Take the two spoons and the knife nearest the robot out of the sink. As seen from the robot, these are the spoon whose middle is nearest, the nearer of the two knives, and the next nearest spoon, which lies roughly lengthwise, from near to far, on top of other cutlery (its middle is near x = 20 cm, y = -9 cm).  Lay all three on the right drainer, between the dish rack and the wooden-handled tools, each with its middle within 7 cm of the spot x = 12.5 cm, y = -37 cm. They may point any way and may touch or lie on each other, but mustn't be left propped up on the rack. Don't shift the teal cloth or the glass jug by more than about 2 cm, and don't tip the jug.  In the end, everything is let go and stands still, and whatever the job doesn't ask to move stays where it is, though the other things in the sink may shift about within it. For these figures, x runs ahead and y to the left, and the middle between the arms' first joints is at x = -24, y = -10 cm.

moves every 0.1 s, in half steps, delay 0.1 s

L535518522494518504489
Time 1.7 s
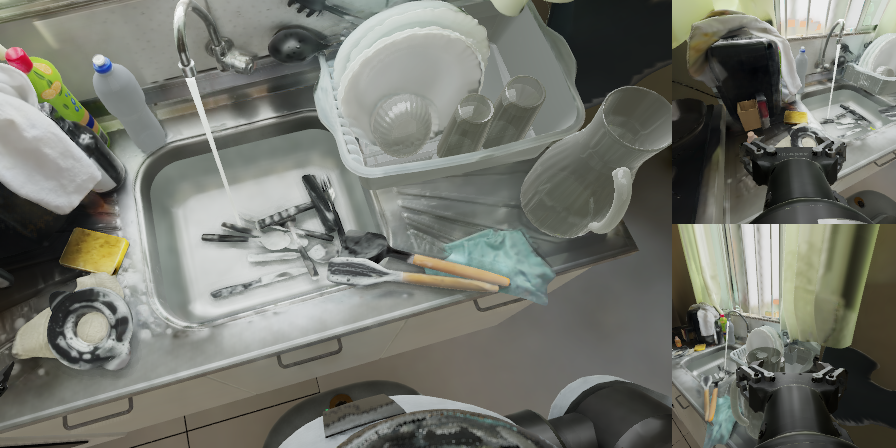C568 R626631345432527568571498571103e642644219 L378673274509559580599502488101e416635140

L567538546491534508489
L595550562487546508478e407442544
L601556564483550511484e392434562
L604558567483550511476
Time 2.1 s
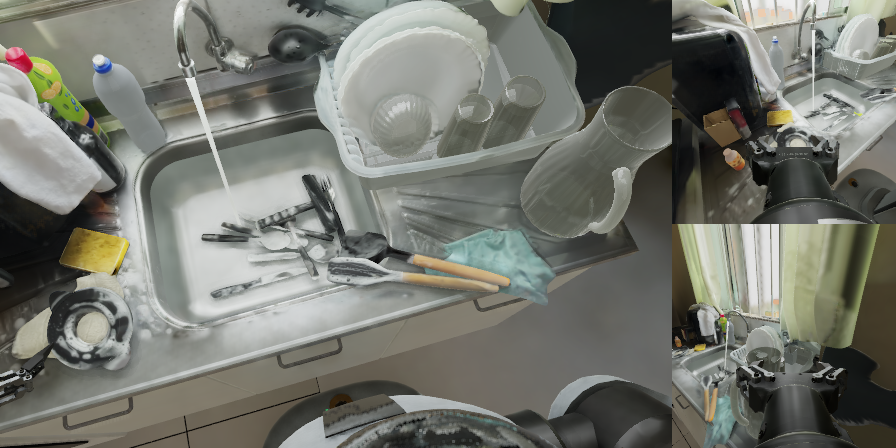C568 R626631345432527568571498571102e642644219 L393681285526567570592506461080e403629149

L602556567485550512483
L602556565485550512476
L598556565485550512484
L592562559486546510480
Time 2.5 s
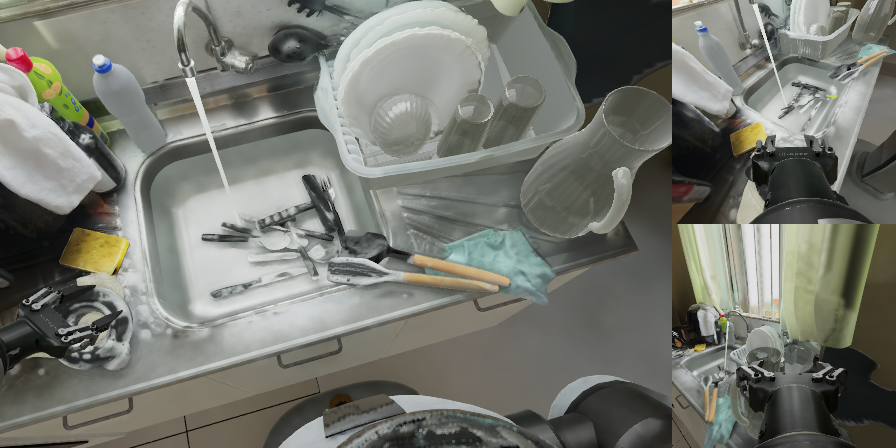C568 R626631345432527568571498571102e642644219 L415692299542576550570508429052e382623173

L587566553486544510487
L580576544486540510486
L577578539489536509492
L569586528489530507494
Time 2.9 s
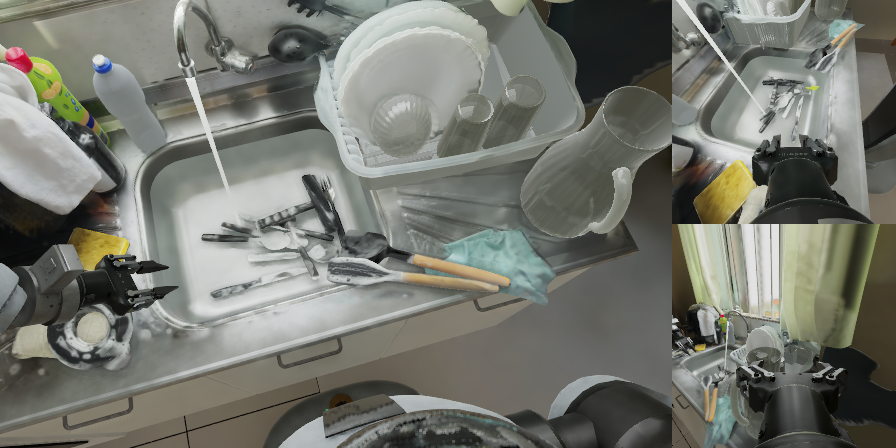C568 R626631345432527568571498571102e642644219 L433707309548583529545504411035e370619205

L564586524491526508500
L554584516492522506500e507486621
L550578513492520504500e513484615
L519546507496510505500
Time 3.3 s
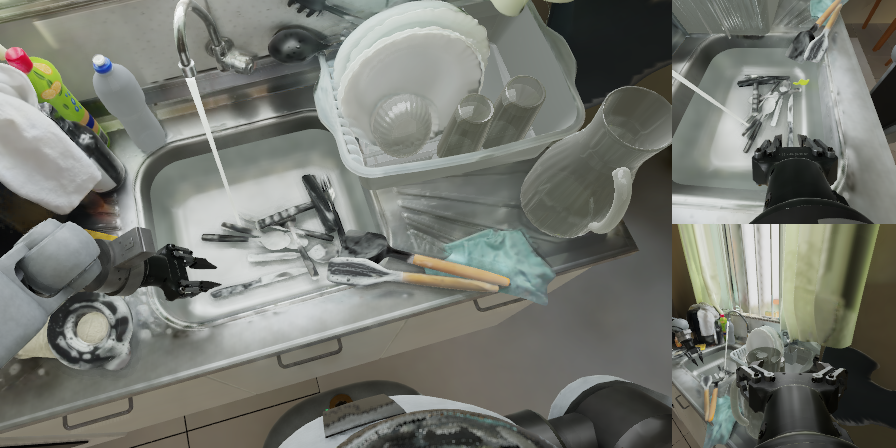C568 R626631345432527568571498571102e642644219 L446724313549586515529500404033e370618228

L501514504
L496502501
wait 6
L514532503
L528564505
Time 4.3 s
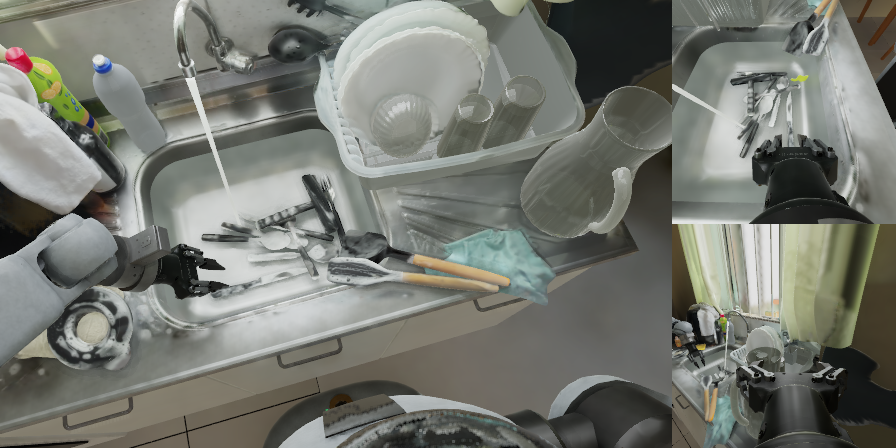C568 R626631345432527568571498571102e642644219 L447727315548586516528502404033e371618236

L537578498
L532572500e521504569
L523552501e520490560
L510534501
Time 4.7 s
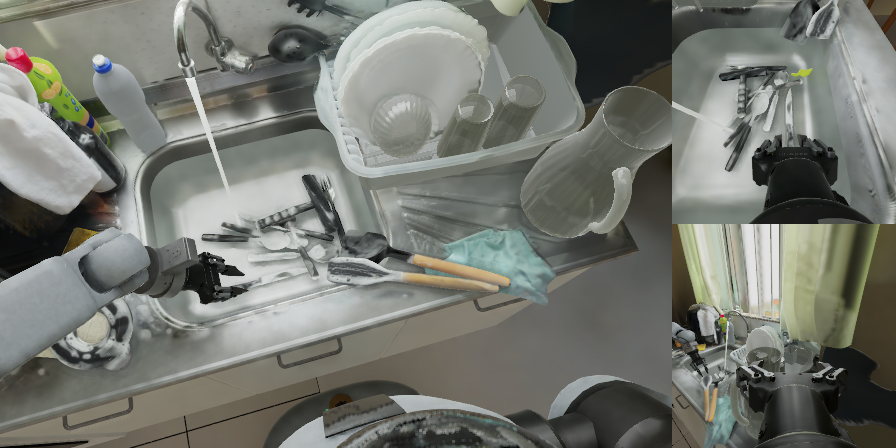C568 R626631345432527568571498571102e642644219 L454741314549586514528500404033e374621245

L505516504
L504506501
L502502501498500499468e509478522
L504502499498500499468e512474527
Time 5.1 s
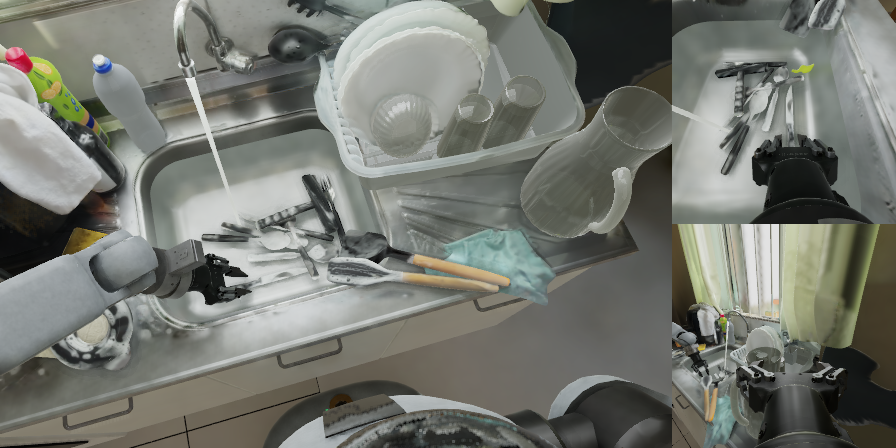C568 R626631345432527568571498571102e642644219 L455743315549586514528500404021e375620249

L499500502501502503480
L500500500500500500490
L501500498500500500490
L500500500500500500490
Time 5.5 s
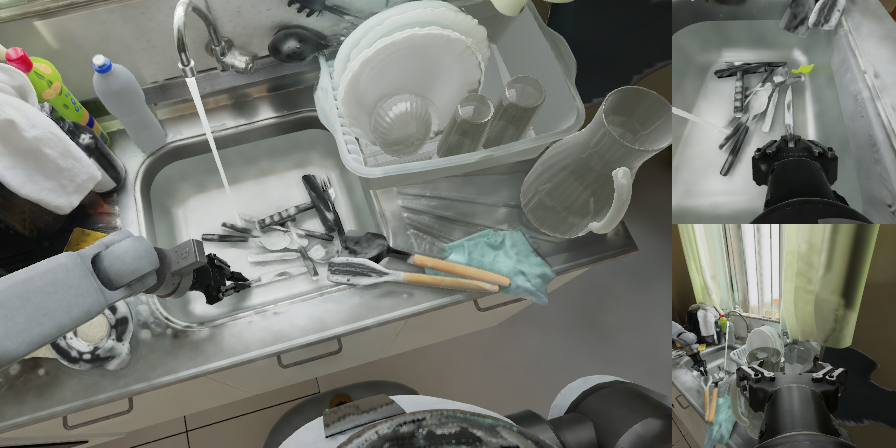C568 R626631345432527568571498571102e642644219 L455743315548586514528500404011e376617251

hold
hold
L484486497497500509490
L467474491494500517490
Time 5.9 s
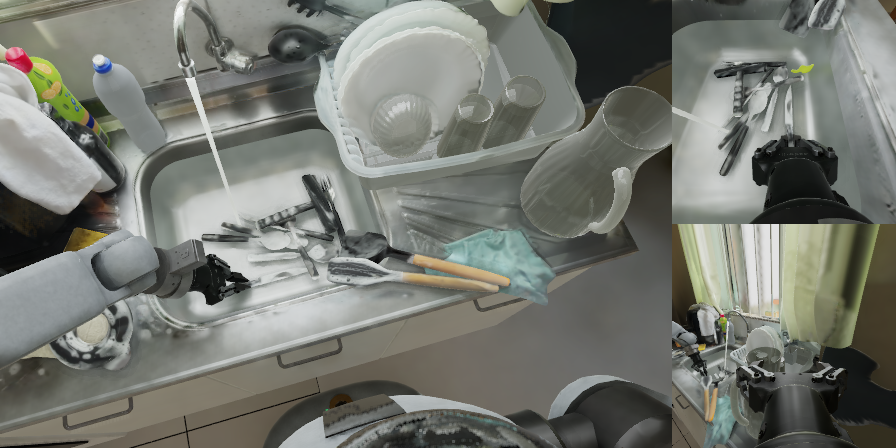C568 R626631345432527568571498571102e642644219 L453743315545588513528500404011e376615250

L473446493498502512490
L478430490498502506490
L491412497501502498490
L499402502503504492490
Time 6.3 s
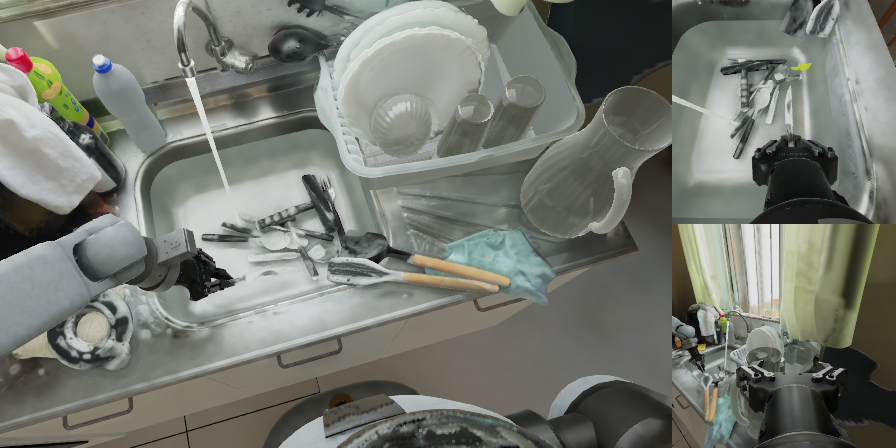C568 R626631345432527568571498571102e642644219 L448727313542590511527499404011e374608243

L505400504503504491490
L510398508506504489490
L533406514505502491490
L551414518502502494490
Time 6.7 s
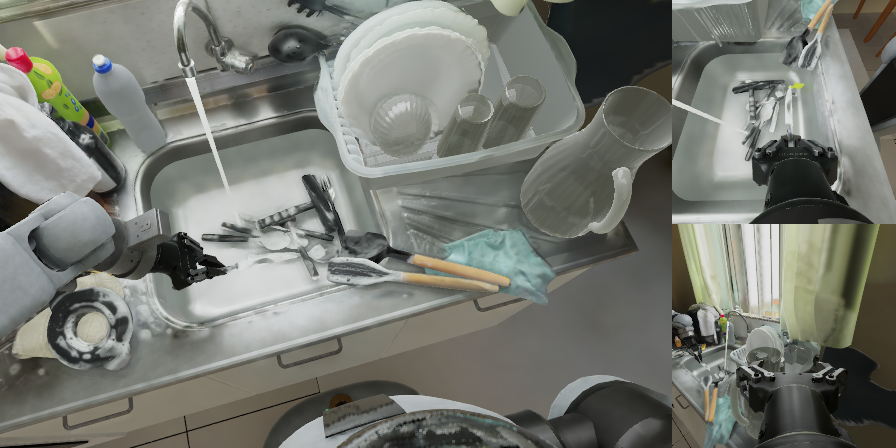C568 R626631345432527568571498571102e642644219 L450710315547587513526500403011e373604238

L562432515501506496490
L564450518
L537476509
L511490504e506486508
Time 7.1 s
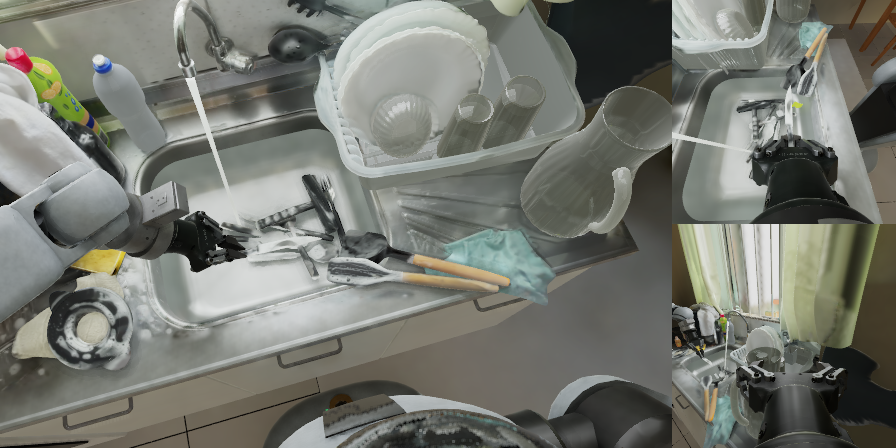C568 R626631345432527568571498571102e642644219 L462699317549586512523500403011e375600241

Le503490503
hold
hold
hold
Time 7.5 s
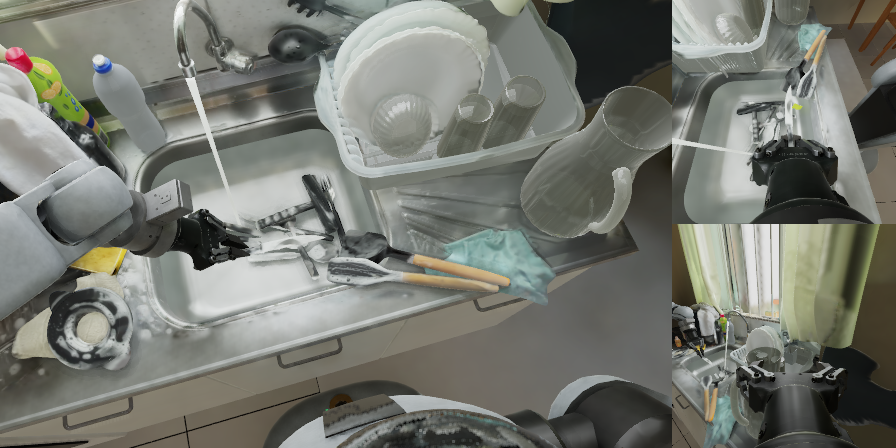C568 R626631345432527568571498571102e642644219 L463699319548587513524501403011e377598246

L542498514504498501490
L582496526506494502490
L613494522506496502490
L618496526508496503490e553474590
L622496527508498503490e566468597
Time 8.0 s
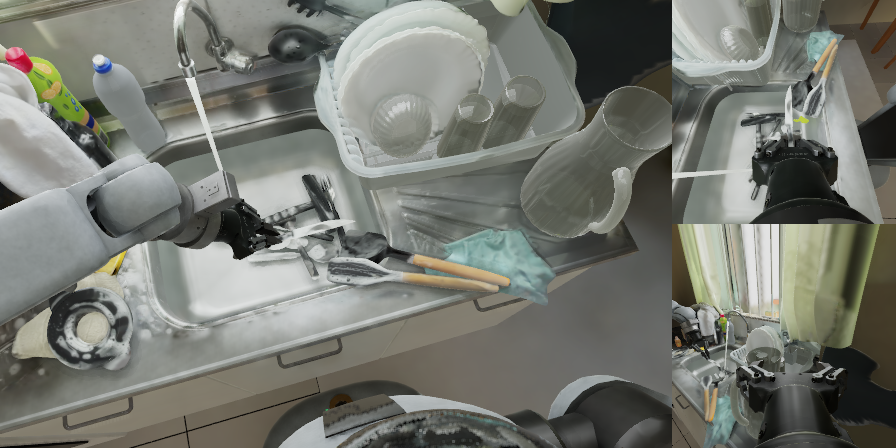C568 R626631345432527568571498571102e642644219 L482698325547586519529505404011e383597257

L615496529509496505490
L616496532509494503490
L618494532508496501490e588482588
L617494534508496503490e603472582
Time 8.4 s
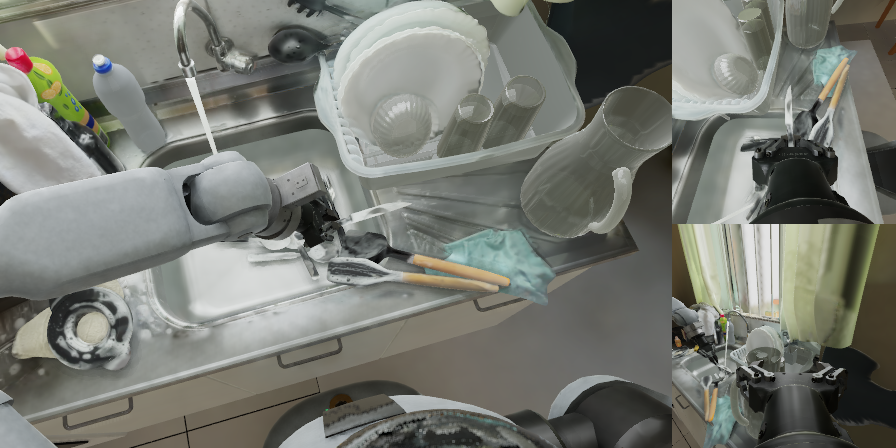C568 R626631345432527568571498571102e642644219 L507698331544586525533511406011e399594276

L613494539509494505490
L612498538509494503490
L610502538508494501490e614486556
L586524534504496501490e606486543
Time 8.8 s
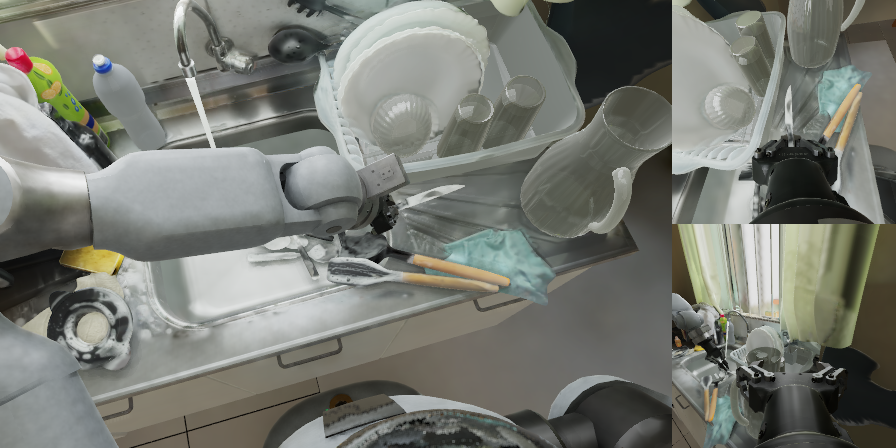C568 R626631345432527568571498571102e642644219 L533698338541585533536517408011e421593292

L562542536506498502490
L534552529
L524550517
L509536516e528514512
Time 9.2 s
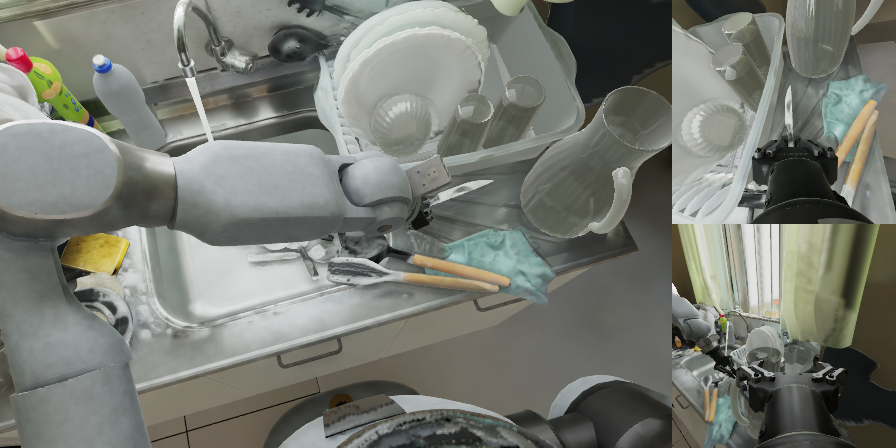C568 R626631345432527568571498571102e642644219 L541706343541585534537519409011e433595297

L502528511e521506507
L500514506499500502514
L499508502499500502514
L500504500500500500511
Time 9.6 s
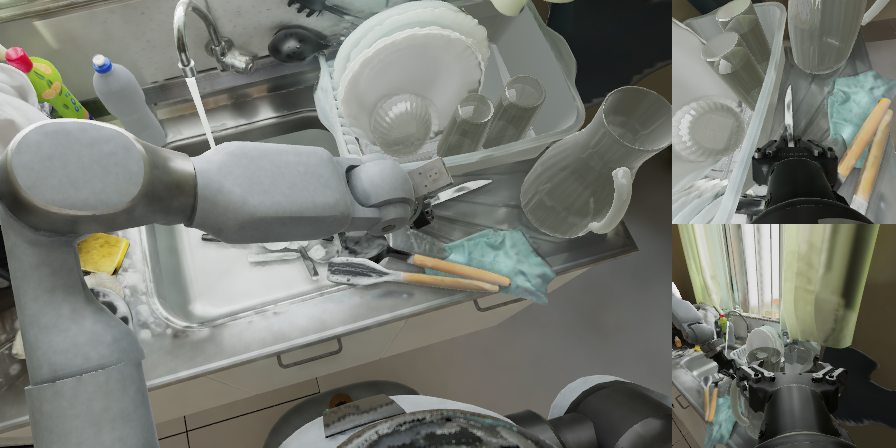C568 R626631345432527568571498571102e642644219 L541710344540585535537520409020e436596298

hold
hold
hold
hold
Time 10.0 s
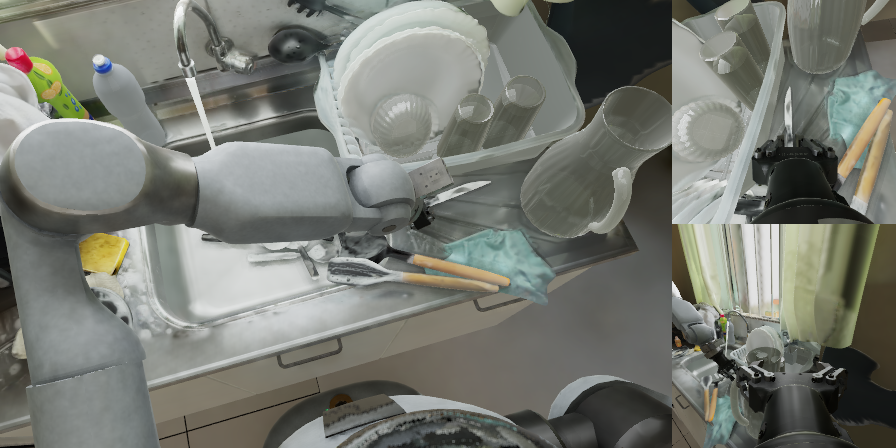C568 R626631345432527568571498571102e642644219 L541710344540585535537519409023e435595297

L486470493500498500500
L475438487498496499500
L453436482494478494500
L435454473487462489500
L426480464482456490500e438478466
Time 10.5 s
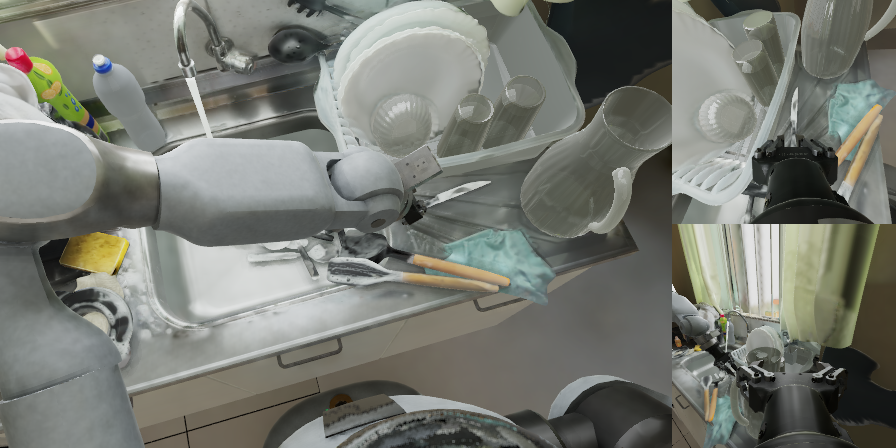C568 R626631345432527568571498571102e642644219 L530700341537586536553513416023e426591293

L433484466483454488500e448478467
L429492467482456490500
L426494470482454490500
L428492471483454488506
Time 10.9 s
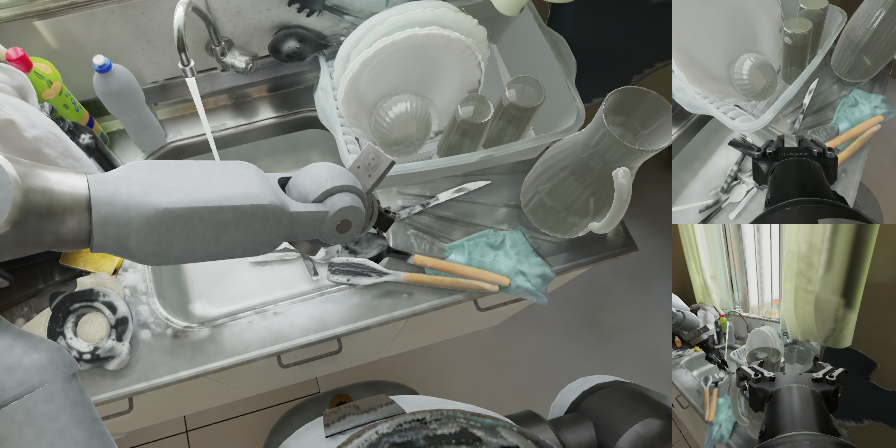C568 R626631345432527568571498571102e642644219 L516698336531587537580497439023e414589286

L428492469483454488506
L428492471482454490505
L430492470482454490500
L431498474485452488500
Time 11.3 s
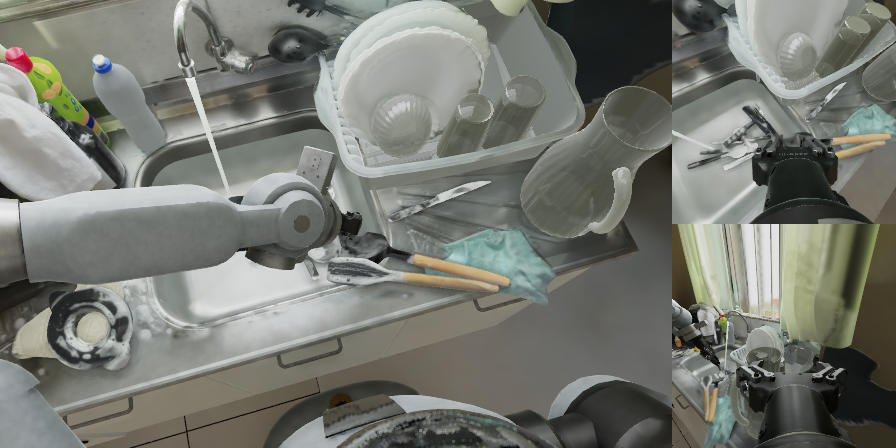C568 R626631345432527568571498571102e642644219 L500696330526590535595483472029e401590278

L433504473485454488500e437542455
L439522475482454490500e441562463
L450532479481452487500
L459554484481452487500
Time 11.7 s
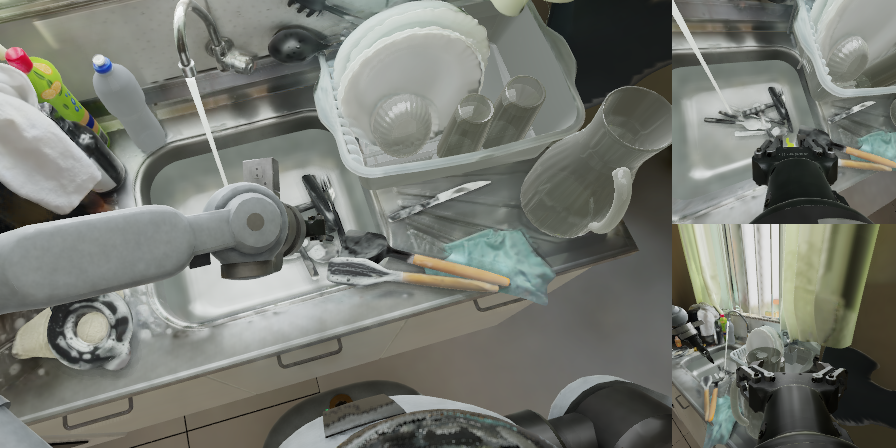C568 R626631345432527568571498571102e642644219 L487700326521592533596474510029e391600270

L463570491483454488500e467592484
L471580492483456488500e476600490
L477578499485458488500
L487544502492476493500
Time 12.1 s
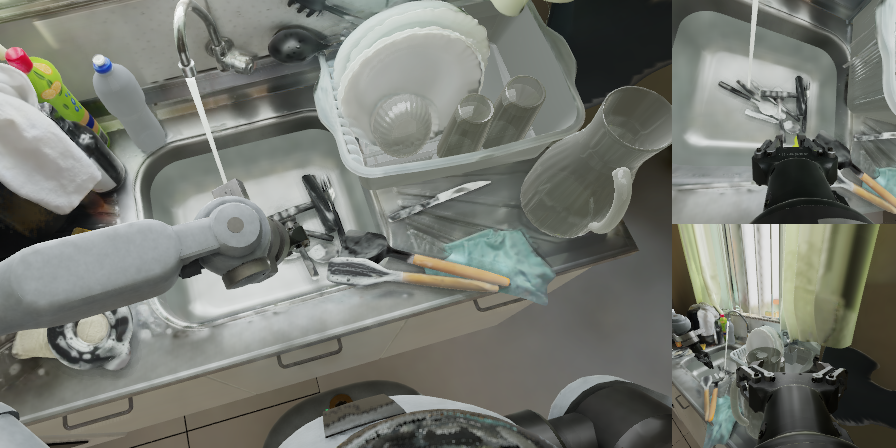C568 R626631345432527568571498571102e642644219 L480716324519594528585470543029e386613268

L497512503499494497500
L502496505
L501496504
L501496503
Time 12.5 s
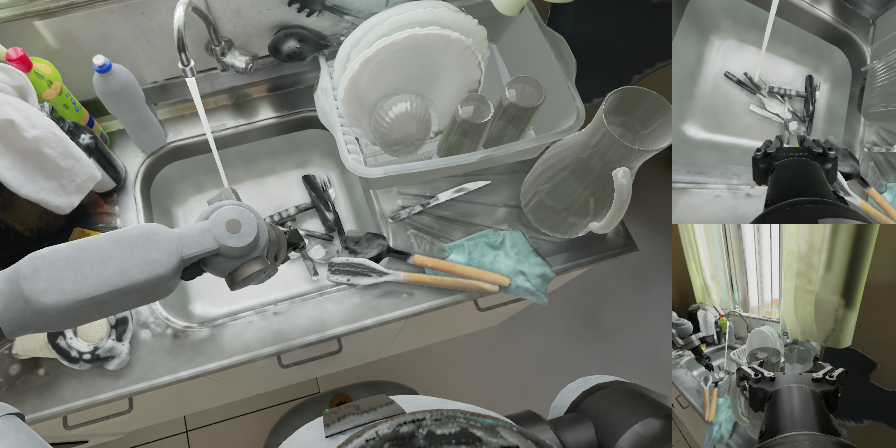C568 R626631345432527568571498571102e642644219 L479718324519594528583470546029e386618268

L501496503
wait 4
L504528506
L511558510
L511580506
L509580505
L506570506
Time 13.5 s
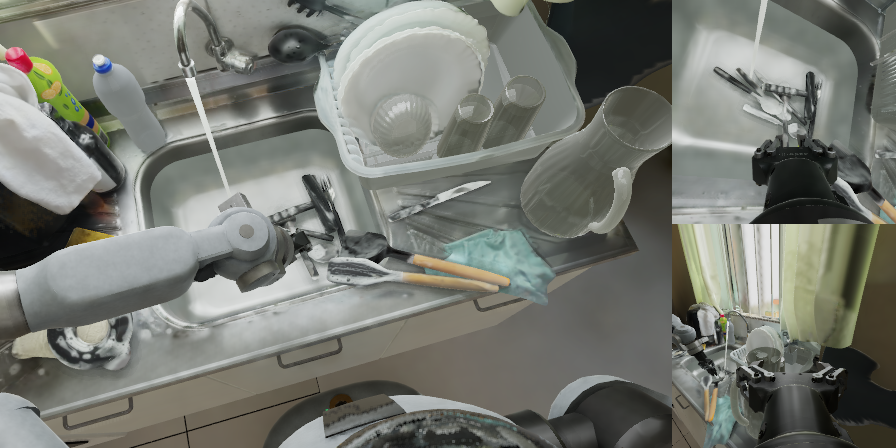C568 R626631345432527568571498571102e642644219 L482730327520594528583469545029e389623271

L506562506
L504544506
L501532503
L501518503
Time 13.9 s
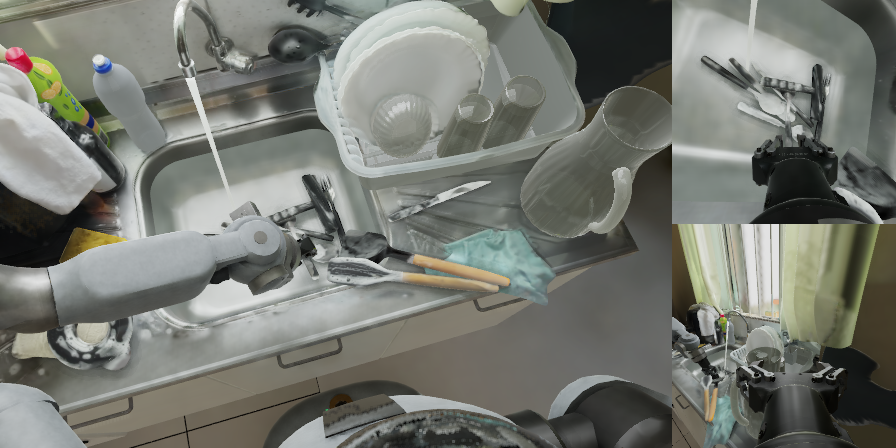C568 R626631345432527568571498571102e642644219 L483739328519594528583469546029e392628274

L501512498
L501506498499500502470
L499506497499500502470e508490509
L499506497499500502482e506490508
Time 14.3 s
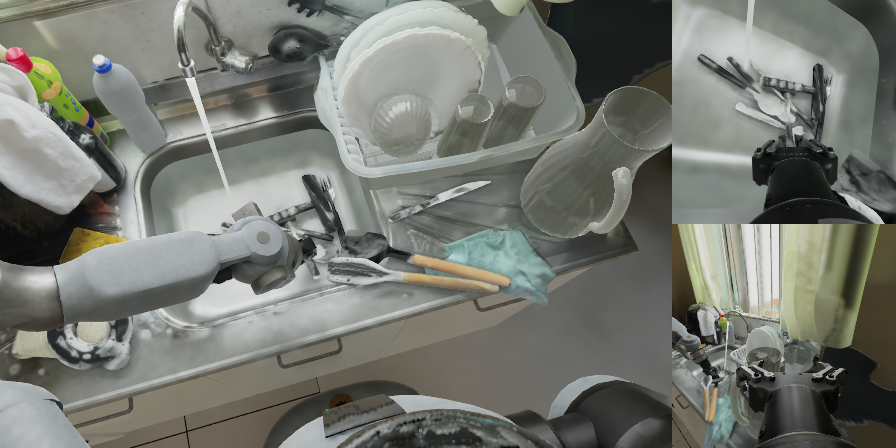C568 R626631345432527568571498571102e642644219 L484740328519594528583469546015e392628275

L497504497497500501486
L499504497498500499486
L499502497500500500486
hold
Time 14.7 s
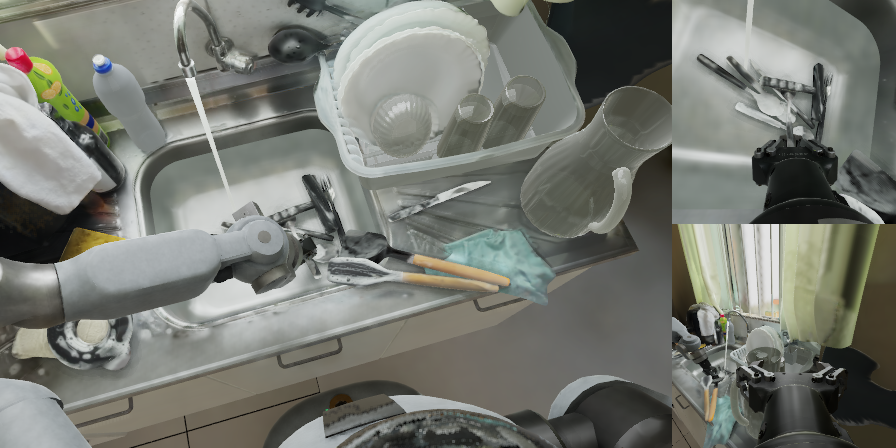C568 R626631345432527568571498571102e642644219 L484740329519594528583469546015e393627276

hold
hold
hold
L495486484491508497490
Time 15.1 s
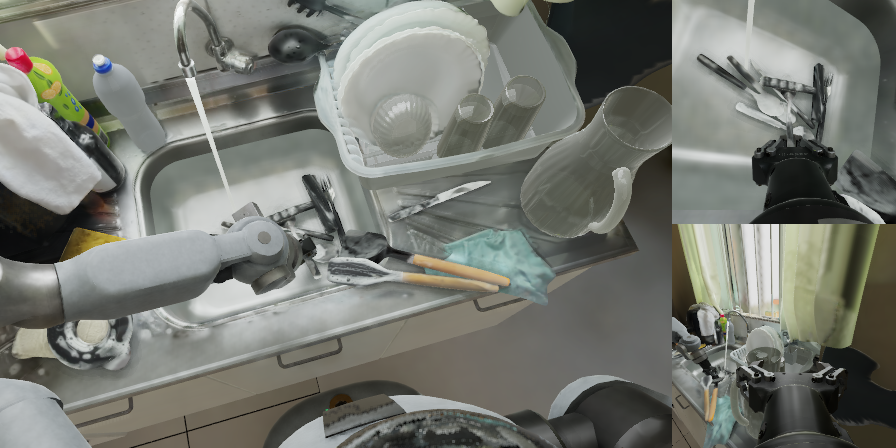C568 R626631345432527568571498571102e642644219 L483740329519594528583469546015e392626275

L491470471482514492490
L483458477482516490490
L485454482484516490490
L482442490493522496490
